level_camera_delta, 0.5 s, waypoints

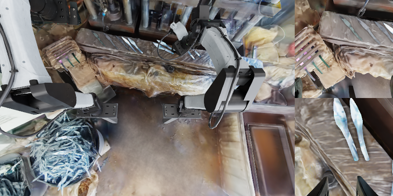R 173 559 435, -28 89 37, 75 -4 66, 32. L -282 385 408, -2 87 50, 100 1 1, 98. Camera 1216, 5 96 29, 100 -5 0

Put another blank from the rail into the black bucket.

R650511540487506491501 L500500500
